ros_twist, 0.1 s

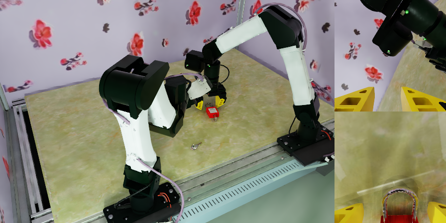R 313 -117 16, -1 0 -100, -27 -96 1, 63. L 261 31 188, 78 -63 -1, -35 -42 -83, 26. Camera -492 481 693, 72 -37 -58, -46 -89 0

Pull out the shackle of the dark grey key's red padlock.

right_twist: {linear: {x: 0.006, y: 0.002, z: -0.003}, angular: {x: 0.00, y: 0.00, z: 0.00}}
right_gripper: {position: 0.062}
left_twist: {linear: {x: 0.000, y: 0.000, z: 0.000}, angular: {x: 0.00, y: 0.00, z: 0.00}}
left_gripper: {position: 0.026}
